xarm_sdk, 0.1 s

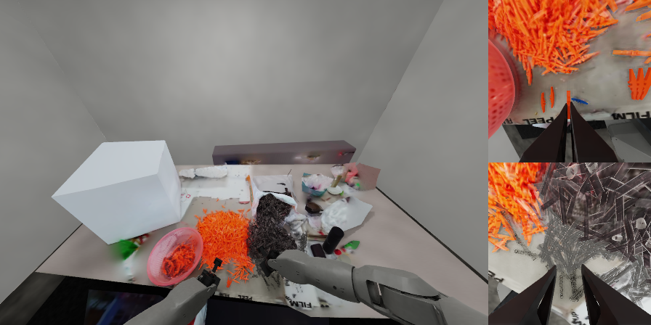R 465 -58 43, 16 10 -98, 54 -84 0, 39. L 412 269 40, 31 15 -94, -36 -90 -26, 4. Base. Camera 151 61 1015, 83 1 -56, -1 -100 -2
right.set_servo_cartesian([465.4, -58.1, 43.0, -179.9, -11.0, 32.7])
right.set_gripper_position(372)
left.set_servo_cartesian([411.7, 269.5, 39.9, -164.5, -13.3, -25.6])
left.set_gripper_position(40)
base.move(0.0, 0.0, 0.0)

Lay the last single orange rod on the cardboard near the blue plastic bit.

right.set_servo_cartesian([466.0, -58.0, 42.9, -180.0, -11.1, 32.8])
right.set_gripper_position(374)
left.set_servo_cartesian([415.6, 273.3, 42.3, -164.1, -13.5, -25.5])
left.set_gripper_position(0)
